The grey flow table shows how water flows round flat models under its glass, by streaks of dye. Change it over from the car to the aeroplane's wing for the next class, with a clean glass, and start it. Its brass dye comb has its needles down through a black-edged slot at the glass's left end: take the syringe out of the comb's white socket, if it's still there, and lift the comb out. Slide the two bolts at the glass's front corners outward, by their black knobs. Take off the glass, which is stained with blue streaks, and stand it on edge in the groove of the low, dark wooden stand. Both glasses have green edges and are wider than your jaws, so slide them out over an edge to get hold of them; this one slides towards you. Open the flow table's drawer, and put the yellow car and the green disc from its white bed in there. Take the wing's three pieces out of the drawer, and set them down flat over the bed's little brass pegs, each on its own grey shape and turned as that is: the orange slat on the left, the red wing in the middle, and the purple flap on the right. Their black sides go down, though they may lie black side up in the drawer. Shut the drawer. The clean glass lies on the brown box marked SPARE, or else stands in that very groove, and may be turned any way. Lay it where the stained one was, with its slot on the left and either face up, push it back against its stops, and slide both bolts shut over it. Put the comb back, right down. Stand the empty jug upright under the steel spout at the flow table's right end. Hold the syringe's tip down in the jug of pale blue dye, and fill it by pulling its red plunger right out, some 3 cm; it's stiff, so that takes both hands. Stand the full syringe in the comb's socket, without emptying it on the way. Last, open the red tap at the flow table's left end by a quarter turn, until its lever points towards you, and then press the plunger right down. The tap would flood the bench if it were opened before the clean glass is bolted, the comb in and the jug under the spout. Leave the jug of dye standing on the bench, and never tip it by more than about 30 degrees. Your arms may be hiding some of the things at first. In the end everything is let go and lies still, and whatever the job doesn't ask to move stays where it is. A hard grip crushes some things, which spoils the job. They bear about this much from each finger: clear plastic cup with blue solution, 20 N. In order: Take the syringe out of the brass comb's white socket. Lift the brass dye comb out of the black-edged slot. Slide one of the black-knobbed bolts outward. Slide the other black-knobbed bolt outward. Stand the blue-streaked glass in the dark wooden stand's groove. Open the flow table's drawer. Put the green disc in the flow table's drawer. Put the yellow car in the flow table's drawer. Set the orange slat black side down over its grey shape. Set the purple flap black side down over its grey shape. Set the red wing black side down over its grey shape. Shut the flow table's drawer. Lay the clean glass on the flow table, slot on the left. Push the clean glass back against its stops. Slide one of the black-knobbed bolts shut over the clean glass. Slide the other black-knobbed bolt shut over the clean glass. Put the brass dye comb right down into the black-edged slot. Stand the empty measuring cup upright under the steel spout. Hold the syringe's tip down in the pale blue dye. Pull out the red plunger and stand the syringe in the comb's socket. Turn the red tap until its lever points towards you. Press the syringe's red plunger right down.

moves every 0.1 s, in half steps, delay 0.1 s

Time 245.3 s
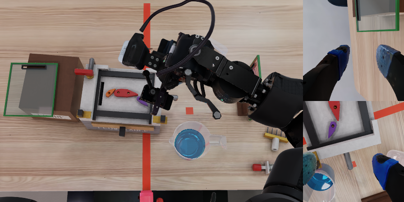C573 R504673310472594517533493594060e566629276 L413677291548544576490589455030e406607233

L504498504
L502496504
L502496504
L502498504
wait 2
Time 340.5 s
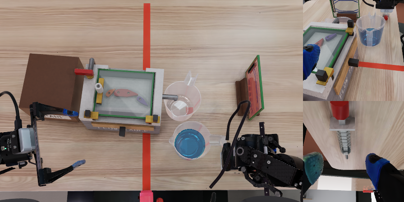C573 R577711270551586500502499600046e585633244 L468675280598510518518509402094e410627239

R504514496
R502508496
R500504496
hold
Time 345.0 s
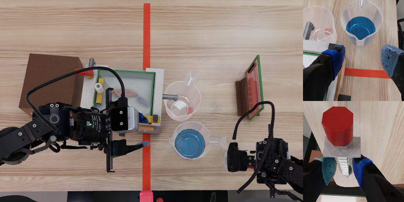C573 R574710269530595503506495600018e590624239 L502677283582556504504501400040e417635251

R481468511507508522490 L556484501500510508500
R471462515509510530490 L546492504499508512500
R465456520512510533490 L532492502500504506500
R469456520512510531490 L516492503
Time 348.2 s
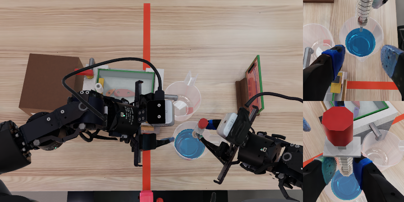C573 R526675285426551544551500586018e593609236 L515675284576564500500500400040e427641261

hold
hold
R498520500
R496538500
R496554498
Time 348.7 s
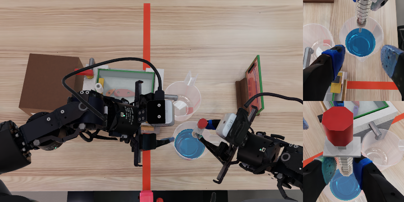C573 R526677285426551544551499586018e593611237 L515675284576564500500500400040e427641261

R494558498
R496558498 L508508500
R494550498 L512514501
R496542498 L514514499
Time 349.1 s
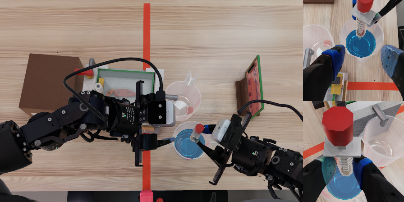C573 R526687285426551544551499586018e591619238 L515675284577564500499501400040e427641261

R494534498 L512514497
R496518498 L510508498
R496514498 L508508498
R498514498 L508508500
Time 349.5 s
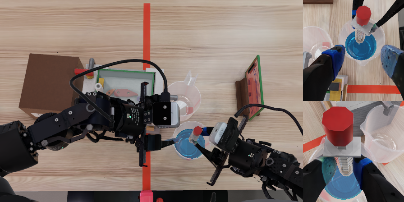C573 R526694285426551545551499586018e589625238 L517677284576565500499501400040e429643261

R498518498 L510508498
R496516498 L510508498
R496514498 L510508498
R498514498 L508508500
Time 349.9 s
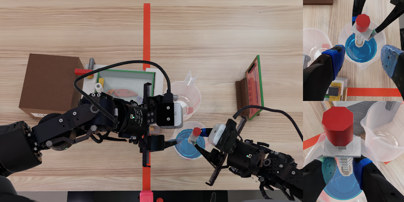C573 R526697285426551545551499586018e588627238 L519679284576565500499501400040e431644262

R498512498 L506506500
R498506498 L504504498e506510494
R496500496 L502502498e506508494
hold
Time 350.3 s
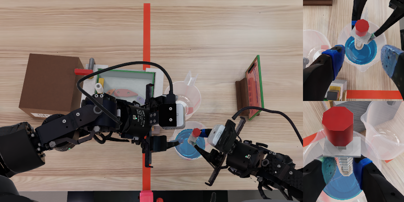C573 R526699285427551545551499586018e588629239 L520679284577564500499501400040e432645262

hold
hold
L512510501
L522520503
L518514499
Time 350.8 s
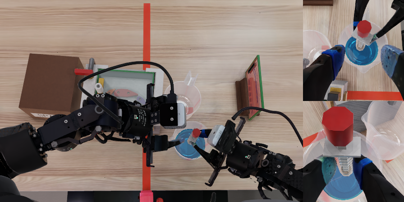C573 R526699285426551544551499586018e588629238 L521681285576565500499501400040e433646261

L518512495
L518512499
L520516497
L514510495
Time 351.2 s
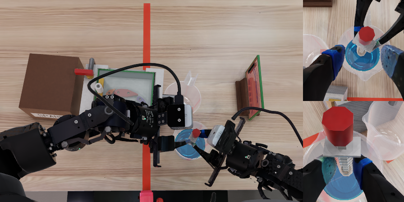C573 R525699285426551544551499586018e588629238 L524683285576565500499501400040e436648262

L512508495
L512508497
L514510497
L514510497e516514493
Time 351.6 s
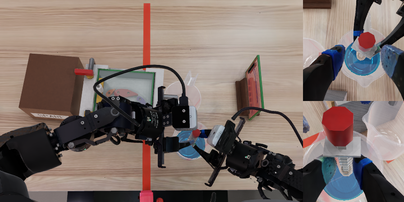C573 R525698285426551544551499586018e588629238 L526685285576565500499501400040e438649262

L510508498e514512491
L506504498498500498460
L502502500498500500460
L500500502500500500474
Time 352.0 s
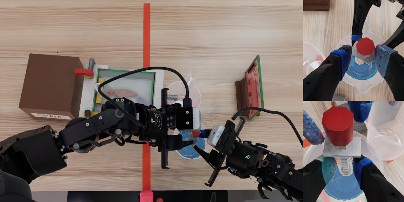C573 R525698285426551544551499586018e588629238 L528686284577564499499500400026e440650261

L500500502500500500483
L500500502500500500483
L500500502500500500483
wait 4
L500492500
L500486500
L500482500
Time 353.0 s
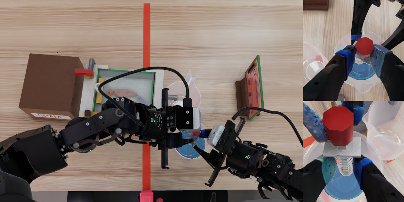C573 R525699285426551544551500586018e588629238 L528687284576564498498500400018e440650261

L500478500
R504504502 L502474500
R504504500 L504472500
R504504502 L504472500
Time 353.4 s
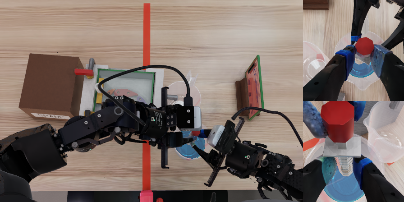C573 R525698285425550544551500586018e588629238 L528684284575566498498499400018e440650262

R502504500 L502474500
R502504500 L502474500
L502474500
L502474500
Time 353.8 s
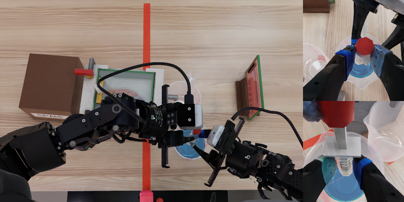C573 R525698285425550544551500586018e588629238 L528681284575566498498499400018e440649263

L502474500
L502482500
L502488500
L502492500
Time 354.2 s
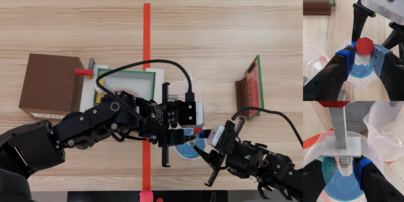C573 R525698285426550544551500586018e588629238 L528678284576565498498499400018e439649264

L502492500
L502492500
L502492500
L502494500
L502494500
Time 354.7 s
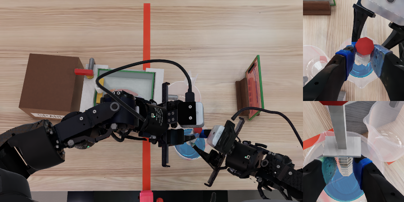C573 R525698285425550544551500586018e588629238 L528678284575566498498499400018e439648264

L502494500
L502496500
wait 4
L500498502500498498521
L500498502500498498521
L500500500500500500517
R494490502 L494516496498500508500
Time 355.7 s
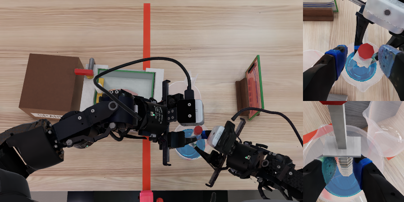C573 R526700284427553544551499586018e588629238 L529675285578563499499500400036e439648264

R494490502 L494512496498500506500
R496494502 L498508496
R498496502 L498506498
L482490499
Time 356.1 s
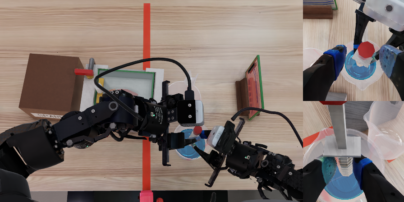C573 R525699284426551544551500586018e588629238 L528676284577564499499500400037e439648264

L466476500
L460470504
L462474510504496500500
R500472500 L462484510504492500500
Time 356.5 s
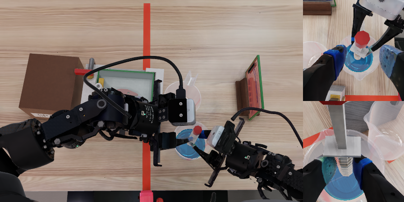C573 R525699284426551544551500586018e588628238 L523672284577564498499499400037e435646263

R500444500 L460490510504490498500
R504426502 L447492513506486498500
R508424504 L435492515506480496500
R508444504 L445496513506482498500
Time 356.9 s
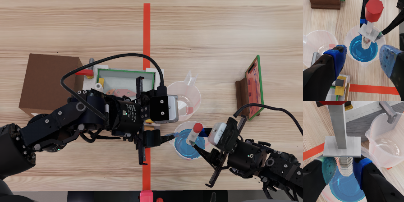C573 R524688284425550543550501586018e590622238 L515669286578562506506503400037e427643258

R508456506 L439500513504482498500
R506460506 L433494513506480496500
R504456506 L421494518508478498500
R498462508 L421496514506478498500
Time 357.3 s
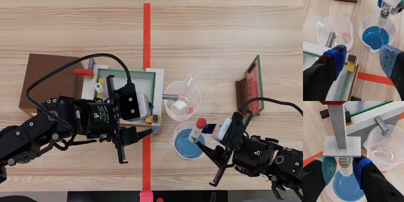C573 R524680284425551543550501586018e592615237 L505668289579559517517506402037e419638251

R491470512 L419496514506476498500
R487472515502498500490 L419498514506476498500
R471468525504496500490 L418498512506478500500
R458466534502494500490 L418498512506478500500
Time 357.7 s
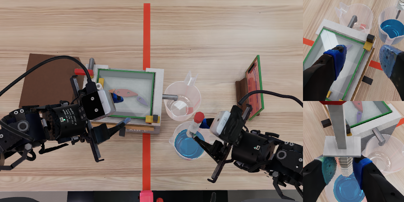C573 R522674286426551543550500587018e593612237 L490665293577554534534511407037e410626240

R446460537502494502490 L420496512506478500500
R440460539504494504490 L424498512504478500500
R436460541504494504490 L426498512504480500500
R432460541502494504490 L426498512504480500500
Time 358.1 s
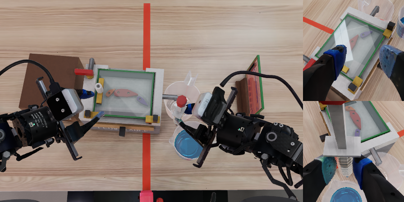C573 R514669292425553540547500588018e591618240 L476663296573549548548514413037e407614235

R449466528502496504490 L448502507502486500500
R447468529504496504490 L464506502500490500500
R442474533502496502490 L470502503502492500500
R428466538502496506490 L466500506502490500500
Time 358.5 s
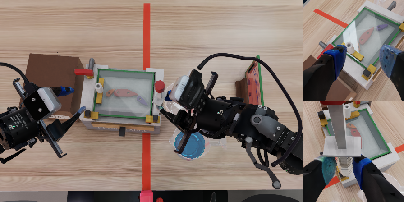C573 R504664297424554538545500589018e587627246 L467662297569546556555516418037e406607233

R447472529502498506490 L476500503500494500500
R447474527e458540538 L488502501
R439478529500498500490 L494502500
R426472534
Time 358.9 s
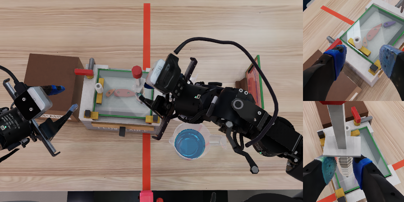C573 R494661302424553537544501590018e580635254 L464662298567546559558517420037e406604233

R445474523502496504490
R445480521
R443484523
R435480521502496502490
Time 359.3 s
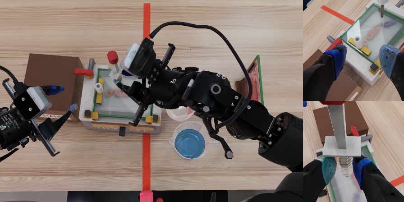C573 R484657308423553536543501590018e571640263 L464662298567546559558517420037e406604233

R453482514
R463490514500496500490
R469494514
R471492511500496498490
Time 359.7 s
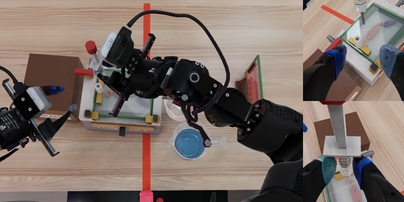C573 R475655311422552535541501591018e563641269 L463662298567546558558516420037e406604233

R480500505
R488510505
R494512500
R496512500
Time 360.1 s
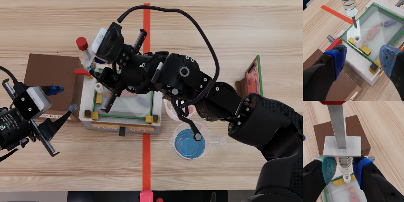C573 R472655312422552534540500592018e560641271 L463662298567546558558516420037e406604233

R496514498
R498518498
R498520498
R498516498
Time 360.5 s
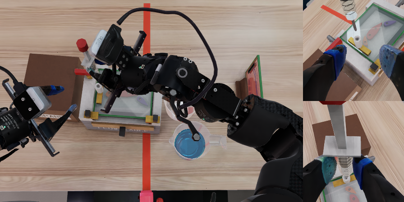C573 R472657312422552534540500592018e560642271 L463662298567546558558516420037e406604233

R500510498
R498504498
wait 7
R498506498
R494508496
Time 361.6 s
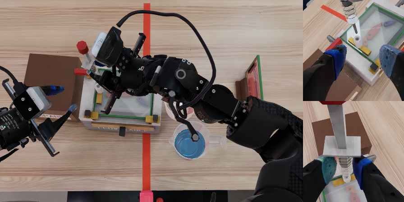C573 R472659312422552534540500592018e560642270 L463662298567546558558516420037e406604233

R496514496
R498514498
R502512500
R500506500
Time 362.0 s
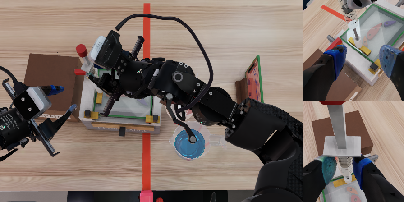C573 R471661312422552534540500592018e559643270 L463662298567546558558516420037e406604233

hold
hold
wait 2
R500504500
R500510500
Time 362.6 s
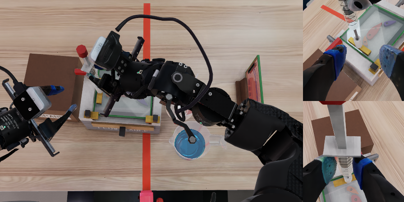C573 R471662312422552534540500592018e559643269 L463662298567546558558516420037e406604233

R500516498
R500518498
R500518500
R502518500
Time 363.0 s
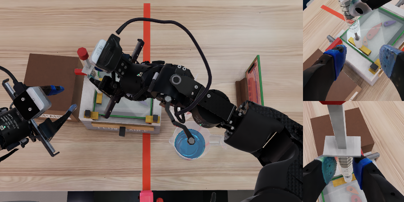C573 R471664312422552534540500592018e559644269 L463662298567546558558516420037e406604233

R502518500
R500512498
R502512500
R500514500
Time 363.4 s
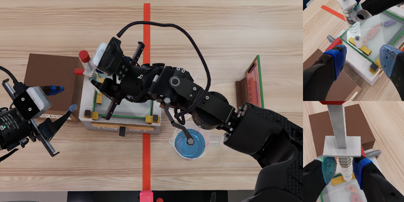C573 R471667312422552534540500592018e559644268 L463662298567546558558516420037e406604233

R500518500
R500514500
R500506500
hold
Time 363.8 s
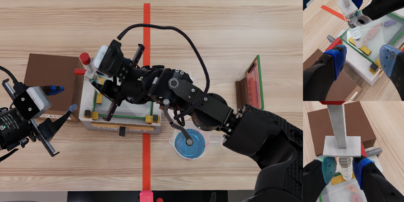C573 R471669312422552534540500592018e559645267 L463662298567546558558516420037e406604233

hold
hold
R500500500500500500519 L499508514490496500490
R500500500500500500519 L497514528480494501490
R516490493500500500514 L499516552474492499480
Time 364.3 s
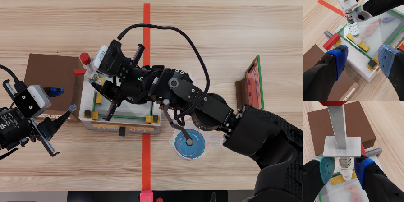C573 R471669312422552534540500592028e559645267 L463664299566550556559511420031e407607233

R531480486 L501518566472490499486
R541478488 L504516576470488497485
R544482492 L510514578470490495491
R528492497 L510510584472490495500
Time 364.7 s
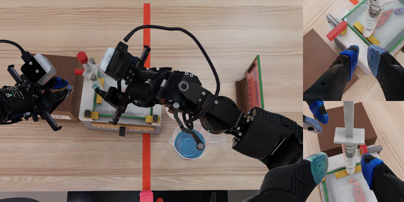C573 R475666309421551533538500592036e563644266 L461671309561565546565492424008e408620239

R516500501 L512510584470490495500
R508502502 L513500557484494495500
R506502502 L514498551486496497500
R506500502 L508506548480496499500
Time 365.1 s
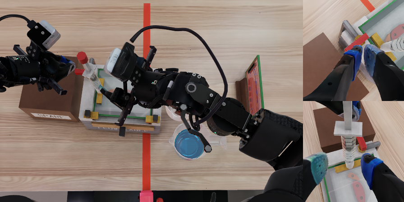C573 R477665308421552533539500592036e565643265 L461675321559572537570478432004e415631251

R506500504 L508506548484494499500
R504500502 L514498539490498498500e536522544
L512502531488498499500e538520538
L511508525492498496500
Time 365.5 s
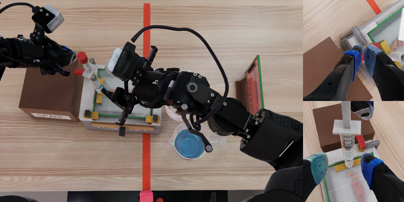C573 R477665308421552533539500592036e566643265 L461677327557576530572471437004e420634259

L511510515
L504508508
L502508506
L504510504
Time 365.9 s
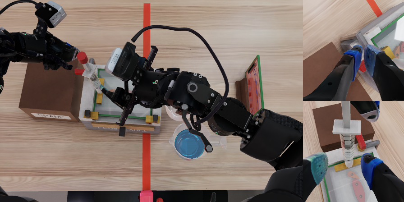C573 R477665308421552534539500592036e566643265 L462679330558577527572467439004e424636262

L504512502e514516501
L504514500e514518501
L506514500
L506510498
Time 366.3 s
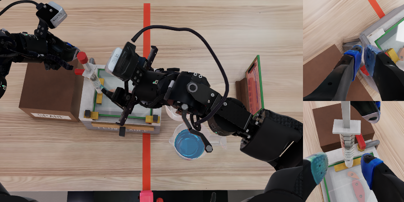C573 R477665309421552534539500592036e566643265 L462681330558576528572468438004e425638263

L504502500
hold
hold
L502516502
L504532502
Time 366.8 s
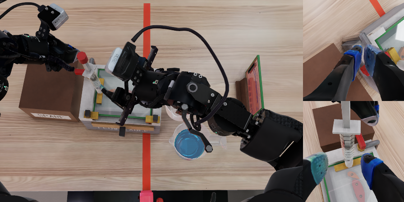C573 R477665309421552534539500592036e566643265 L462683330558577528572468438004e426639263

L504536498
L506530494
L501516488
L497508482
